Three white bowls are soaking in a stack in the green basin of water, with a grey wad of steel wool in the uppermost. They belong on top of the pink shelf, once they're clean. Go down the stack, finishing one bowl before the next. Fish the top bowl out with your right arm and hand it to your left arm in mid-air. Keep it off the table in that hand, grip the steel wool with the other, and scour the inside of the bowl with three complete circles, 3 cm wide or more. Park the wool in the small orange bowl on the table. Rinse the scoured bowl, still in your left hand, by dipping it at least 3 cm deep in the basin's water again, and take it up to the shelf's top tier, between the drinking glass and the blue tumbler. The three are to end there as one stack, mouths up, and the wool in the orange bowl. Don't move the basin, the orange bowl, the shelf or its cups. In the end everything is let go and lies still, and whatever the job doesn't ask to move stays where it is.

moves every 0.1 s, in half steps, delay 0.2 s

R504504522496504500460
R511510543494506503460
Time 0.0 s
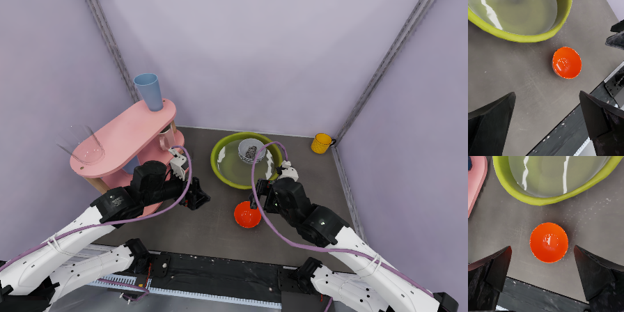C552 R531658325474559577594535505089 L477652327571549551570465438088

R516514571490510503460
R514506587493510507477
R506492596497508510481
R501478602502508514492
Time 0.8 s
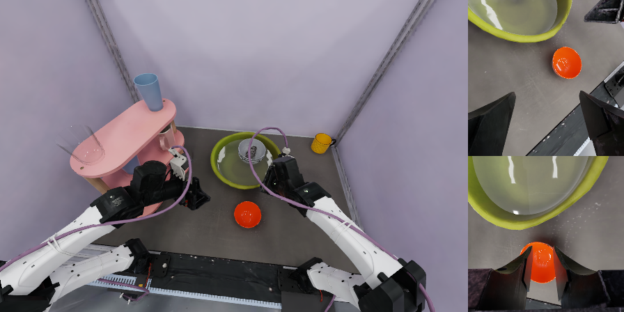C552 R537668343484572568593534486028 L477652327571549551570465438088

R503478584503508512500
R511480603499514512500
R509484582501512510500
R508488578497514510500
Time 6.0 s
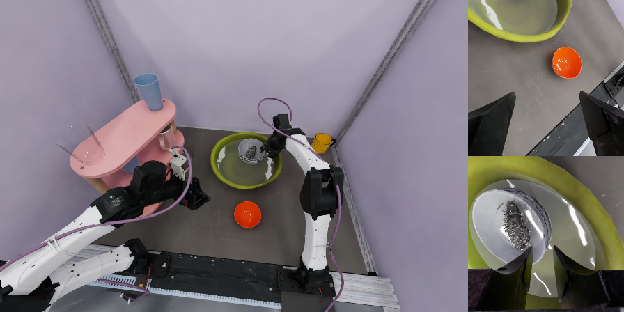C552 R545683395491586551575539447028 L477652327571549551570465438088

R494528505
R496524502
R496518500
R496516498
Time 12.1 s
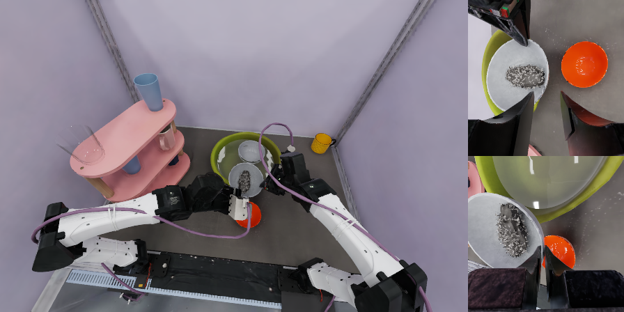C552 R533663341469570564585551485004 L510658324578555529489558419035

R497494506 L517472494506510495500
R498496504 L515472494503508494500
L515472494503508494500
L515474494501508494500
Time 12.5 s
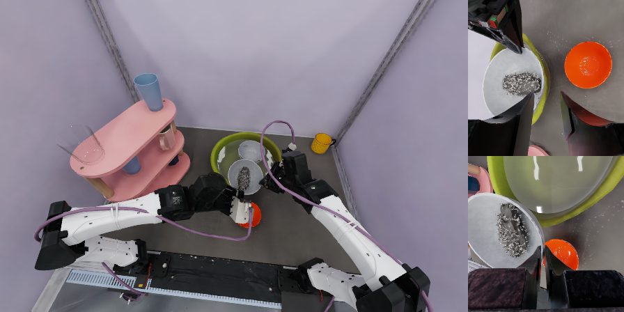C552 R533661342468567567584553488004 L511657324579555528484562423035

L513476494501506494500
L510486495
L504498496
hold
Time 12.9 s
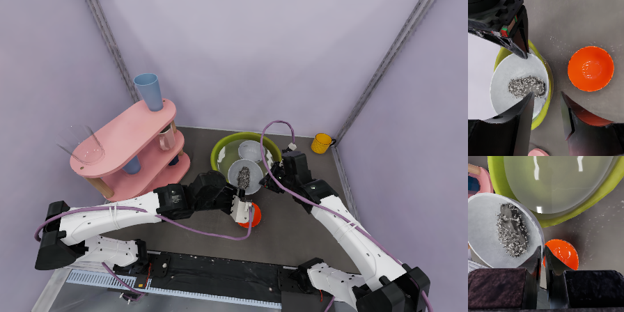C552 R533661342467566567584553488004 L513654323581553527484563424035

hold
hold
R500504500
R500504500
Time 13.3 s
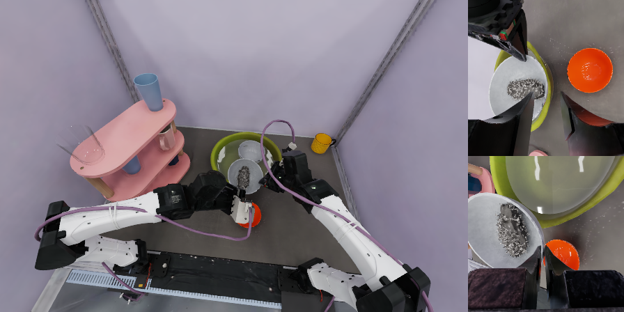C552 R532660343467566568584553489004 L513654323581552526484563424035

R500504500
hold
hold
hold
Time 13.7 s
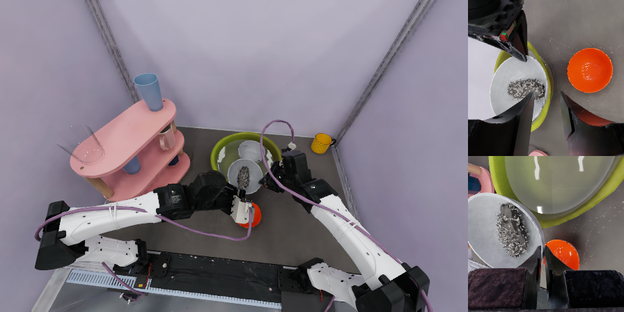C552 R532661343467566567584553489004 L513654323581552526484563424035

L507514509
L514524519502500502500
L519536526
L519540528
L513530525
L507526525
L504524522
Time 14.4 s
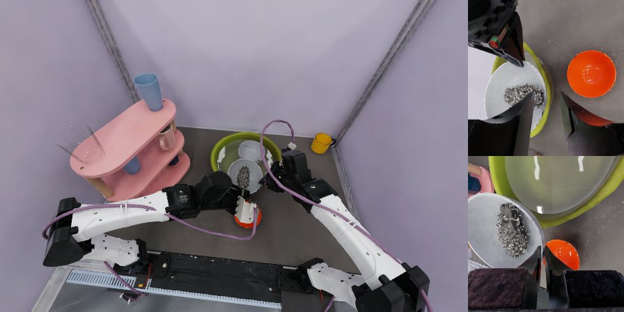C552 R532661343467566567584553489004 L517658325581553525482563424035

L504526520
L500526516
L500526514
L500524514
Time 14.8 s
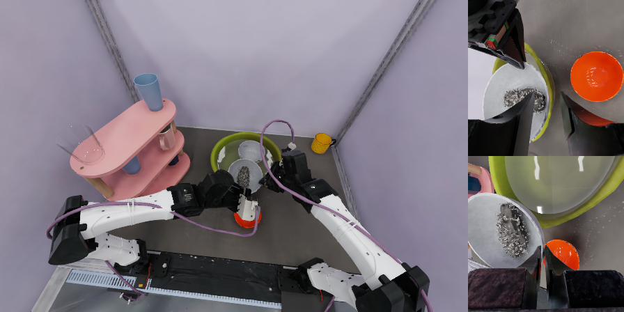C552 R532661343467566567584553489004 L518660327581552526483564425035

L500526516
L500528516
L496524515
L495520511
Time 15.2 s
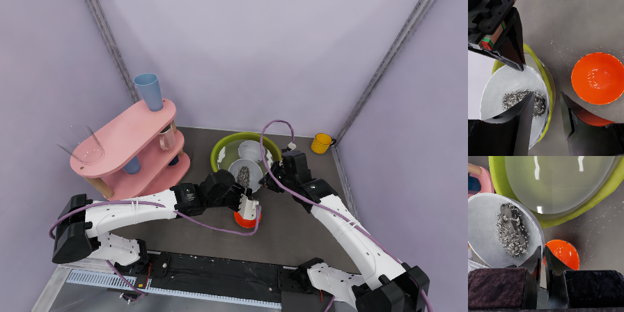C552 R532661343467566567584553489004 L519661328581552526483564425035

L493516507
L493516507
L491516507
L491516507
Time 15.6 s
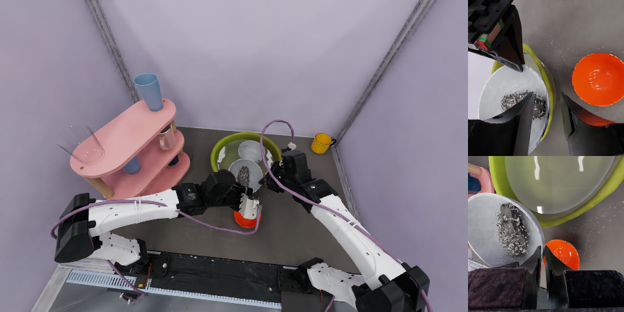C552 R532661343467566567584553488004 L520662329582552526483564425035

L492514505
L496508502
hold
hold
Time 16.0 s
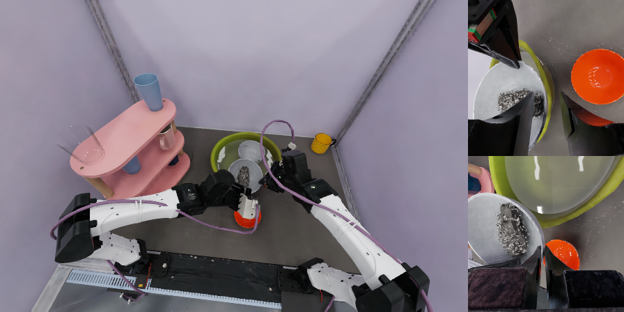C552 R532661343467566567584553488004 L519664330581553526482563425035

hold
L500500500500498502466
L500500500500498502466
L498500500500498502479
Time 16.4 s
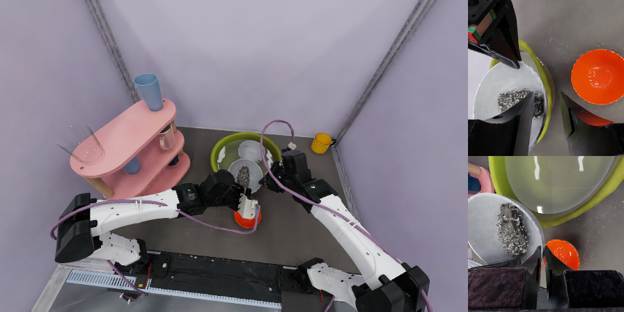C552 R532661343467566567584553488004 L519664330581553526483564425028

L498498502502498502493
L498498502502498502493
L498498502502498502493
hold
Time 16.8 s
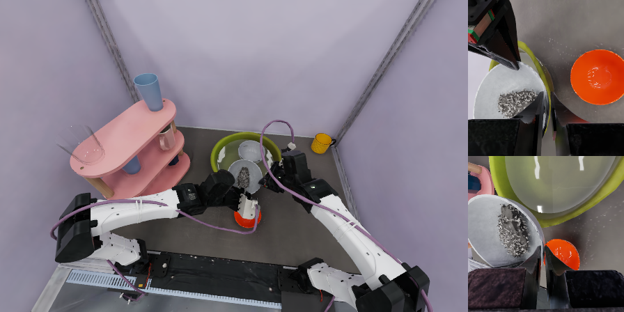C552 R532661343467566567584553489005 L519664330581553525482563425007

hold
L498498504
L498498504
L498498504
hold
L498498502
L498498502
L498498504
L496498504
L498500504
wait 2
R500502500500500500524
R500502498500500500524
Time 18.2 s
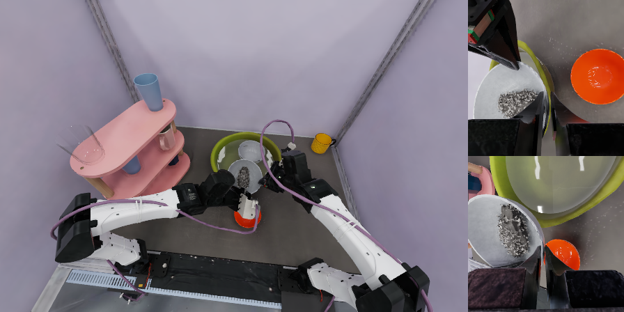C552 R532660343467566567584554489005 L519664330581553525482564425007

R502502498500500498521
R503510492497498494500 L512478497501504490493
R507514489495498494500 L518462498504504483493
R507514489495498494500 L518460498504504481493
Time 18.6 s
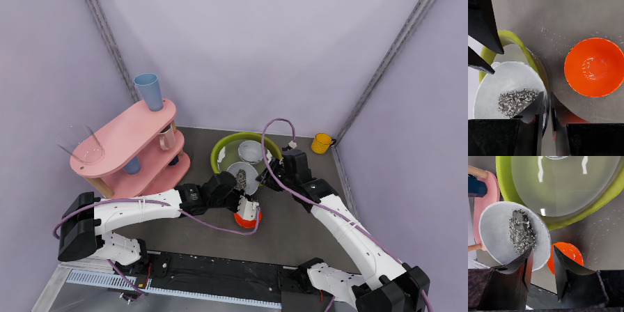C552 R531659344466564569582556489027 L516669330576560526479561423007

R507514491495498494500 L518462500504504483493
R510504479499502494500 L516464500504502483493
R517492470505504493500 L512468499503502488493
R518476460509508489524 L508476497501502490493
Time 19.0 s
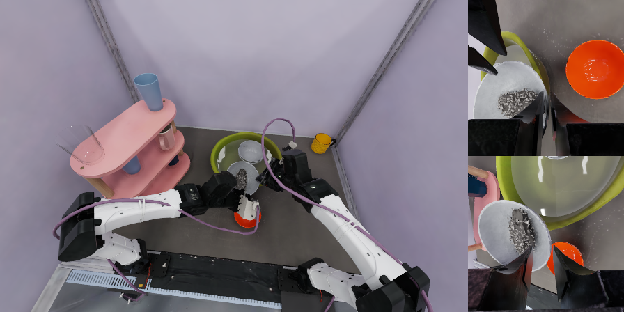C552 R531659344466564569582556489027 L517668330577558527480562424007

R517468456509512487524 L502484498501502494493
R499486472490508479517 L502494498
R483498496473504473500
R472500517463502470500 L498508498
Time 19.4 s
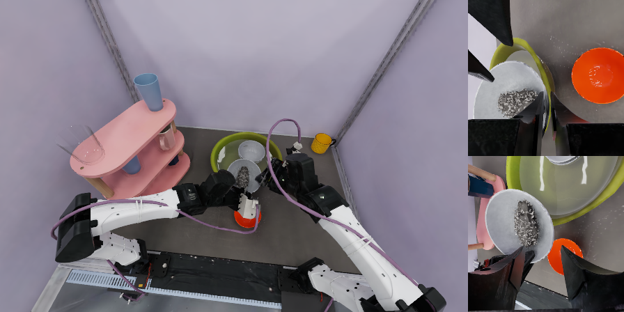C552 R532651338468559574584554493051 L519664330581553527483564425007

R466514518456500469500 L498510500
R486530500463502474500 L498510500
R491526493465500476500 L498510500
R495524490467500477500 L498510498
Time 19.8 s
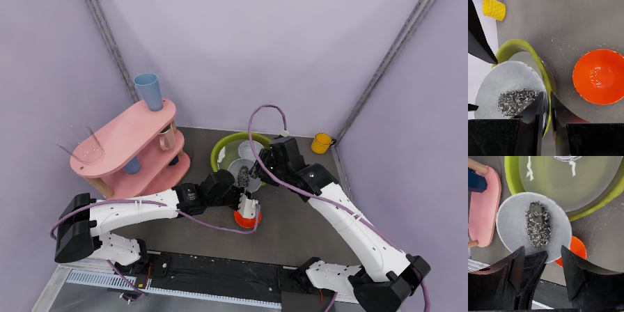C552 R525646342473570566589544490051 L519663330581552527483564425007

R490514497472500479500 L498508498
R488520497472500479500 L498508498
R495526490472500479500 L496508500
R497522492474502481500 L498508500
